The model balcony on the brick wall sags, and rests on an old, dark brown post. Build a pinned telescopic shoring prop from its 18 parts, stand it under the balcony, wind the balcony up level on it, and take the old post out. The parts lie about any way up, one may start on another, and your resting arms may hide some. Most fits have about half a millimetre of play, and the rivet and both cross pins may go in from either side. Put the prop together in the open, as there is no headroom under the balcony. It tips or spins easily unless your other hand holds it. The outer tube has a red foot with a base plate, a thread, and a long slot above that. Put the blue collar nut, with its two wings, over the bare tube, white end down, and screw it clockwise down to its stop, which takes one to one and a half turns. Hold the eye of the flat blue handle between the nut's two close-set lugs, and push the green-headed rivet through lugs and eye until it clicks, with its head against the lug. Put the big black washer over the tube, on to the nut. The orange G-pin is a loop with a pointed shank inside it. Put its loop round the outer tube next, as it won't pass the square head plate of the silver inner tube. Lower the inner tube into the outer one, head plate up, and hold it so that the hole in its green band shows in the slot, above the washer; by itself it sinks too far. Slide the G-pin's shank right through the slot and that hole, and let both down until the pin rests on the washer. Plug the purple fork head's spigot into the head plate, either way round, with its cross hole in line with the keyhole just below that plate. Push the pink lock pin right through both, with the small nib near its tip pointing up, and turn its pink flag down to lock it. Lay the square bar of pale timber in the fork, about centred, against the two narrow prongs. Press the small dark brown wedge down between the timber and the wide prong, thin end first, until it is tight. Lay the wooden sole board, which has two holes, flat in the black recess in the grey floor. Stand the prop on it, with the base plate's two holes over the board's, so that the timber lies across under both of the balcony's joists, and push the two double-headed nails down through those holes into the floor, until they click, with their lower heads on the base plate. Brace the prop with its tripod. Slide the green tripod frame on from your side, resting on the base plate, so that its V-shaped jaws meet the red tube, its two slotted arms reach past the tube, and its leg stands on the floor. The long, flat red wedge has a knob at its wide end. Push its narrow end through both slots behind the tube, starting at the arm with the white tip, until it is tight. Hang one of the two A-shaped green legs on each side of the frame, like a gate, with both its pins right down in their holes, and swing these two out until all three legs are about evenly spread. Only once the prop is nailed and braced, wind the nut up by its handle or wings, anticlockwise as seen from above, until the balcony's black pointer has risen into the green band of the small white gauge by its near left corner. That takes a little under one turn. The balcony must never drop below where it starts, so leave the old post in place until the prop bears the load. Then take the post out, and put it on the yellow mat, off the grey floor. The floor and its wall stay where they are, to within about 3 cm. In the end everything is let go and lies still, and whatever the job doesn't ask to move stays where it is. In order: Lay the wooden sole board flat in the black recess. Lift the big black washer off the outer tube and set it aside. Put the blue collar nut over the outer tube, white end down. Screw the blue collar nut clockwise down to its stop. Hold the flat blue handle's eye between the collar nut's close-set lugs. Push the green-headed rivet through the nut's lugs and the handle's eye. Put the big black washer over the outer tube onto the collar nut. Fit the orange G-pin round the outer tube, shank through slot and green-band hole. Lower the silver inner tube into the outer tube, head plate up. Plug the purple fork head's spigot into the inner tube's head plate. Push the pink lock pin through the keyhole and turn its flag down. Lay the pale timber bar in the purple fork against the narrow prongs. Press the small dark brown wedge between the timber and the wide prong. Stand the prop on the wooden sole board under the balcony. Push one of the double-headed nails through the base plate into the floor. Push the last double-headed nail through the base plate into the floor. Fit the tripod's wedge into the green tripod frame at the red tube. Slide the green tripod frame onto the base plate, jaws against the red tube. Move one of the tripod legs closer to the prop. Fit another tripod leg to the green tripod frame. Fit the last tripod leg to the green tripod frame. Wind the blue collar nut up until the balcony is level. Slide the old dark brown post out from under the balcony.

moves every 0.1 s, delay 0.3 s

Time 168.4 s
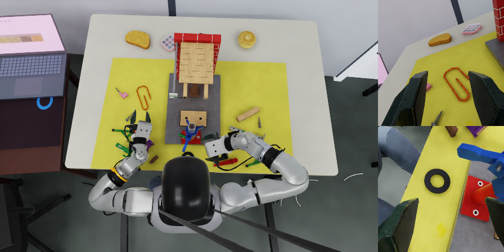C573 R516729300427569498477479595066e578680270 L457725337495511599593536501041e430720259

R498513502491520512500 L494529511485486488500
R497514501491520512500 L495529511485486488500
R494519497492520512500 L495530511485486487500
R491524494492520512500 L497531511485487487500
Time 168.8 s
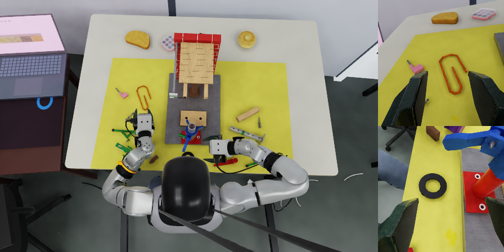C573 R517734301419558509502487599066e579682269 L457731342481526595597519514041e438726266

R489523490495514507500 L498530507488491491500
R490519489498507502500 L499527504491495496500
R491514489500503499500 L500522502494498498500
R491512488 L502518502496500499500
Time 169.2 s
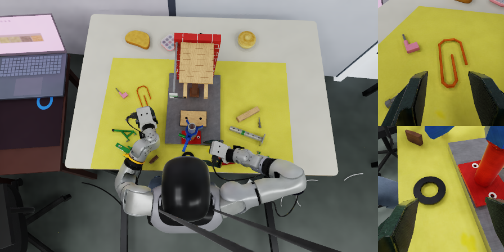C573 R515742301417550524527499596066e579687270 L457739346471542586595504530041e446730271

R492510488 L503515502497501500500
R493508489499501500500e500510499 L502514501497501501500
R494507490e500509498 L502514501496501501500
R493505492 L502513501496501500500
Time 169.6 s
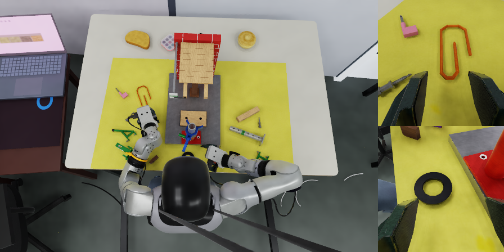C573 R512747299418550529532498595066e579691273 L457745346469547582594500535041e449731272

R492503493 L503513501496502500500
R494505492499500500500 L503511501497502500500
R496504493 L502509501497502501500
R498502494 L502508500497502502500
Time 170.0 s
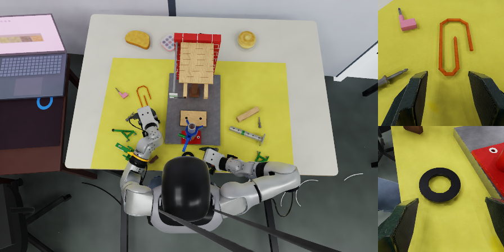C573 R511749297419551530533498594066e578694273 L457748346468549581593500536041e450732272

R497500493 L502507500497503502500
R497499493 L502506500497503502500
R497500493 L502506500497503501500
R497499493 L501506500497502501500
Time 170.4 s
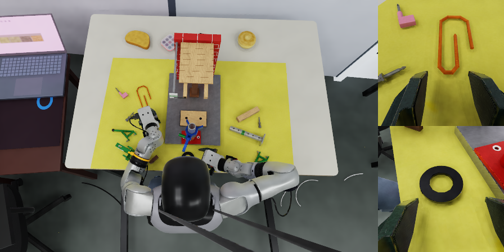C573 R510751296420551531534497594066e578696273 L457749347468549581593499537041e450732272

R498500494 L502505500498502501500
R499500496 L501502500
hold
hold
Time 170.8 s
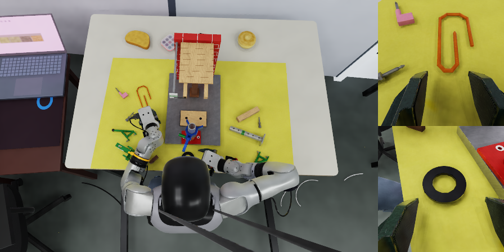C573 R510751295419551530533498594066e578696273 L458750347469550581593500536041e450732272

hold
hold
R493502502500500501500
R488505503500499502500
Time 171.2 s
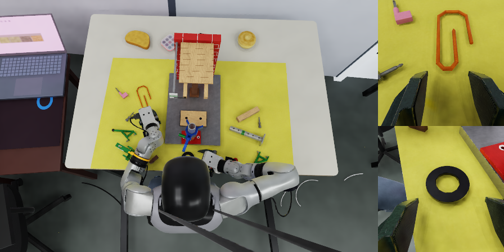C573 R510751295419551529533499594066e578696273 L458751347469551580594501535041e450732272

R488507504
R493507507
R495505506500501500500
R495505506
R495505507
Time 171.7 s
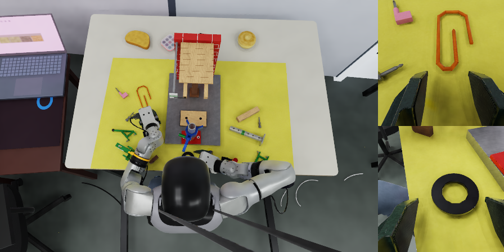C573 R505752294417549527531500595066e576699276 L458751347469551581594501535041e450732272

R495505506
R495505507
R497504506
R499503505
